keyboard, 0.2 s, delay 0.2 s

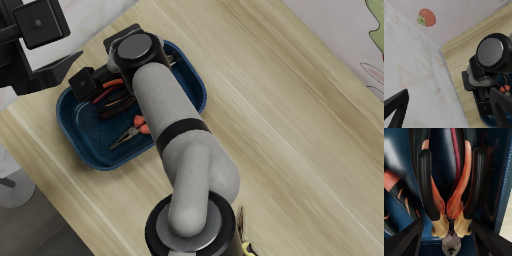R -88 972 309, 3 100 2, -49 0 87, 54. L -158 646 275, 59 61 54, 33 43 -84, 89. Camera 1017, 0 98 21, 100 0 0

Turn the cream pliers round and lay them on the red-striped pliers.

R> a1 x41
